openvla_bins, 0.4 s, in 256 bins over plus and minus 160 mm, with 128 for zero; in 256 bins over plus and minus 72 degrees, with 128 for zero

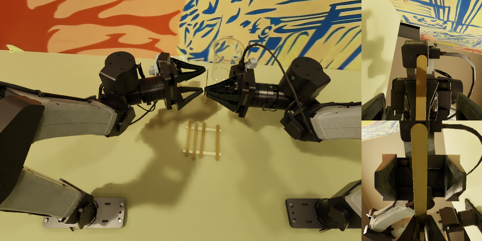R 69 -69 481, -99 -10 8, 0 60 80, 8. L 43 -97 503, 96 -21 17, 1 -62 -79, 64. Camera 587, 1 -43 -90

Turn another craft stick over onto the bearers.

130 126 129 129 129 129 9 136 135 125 128 130 130 165
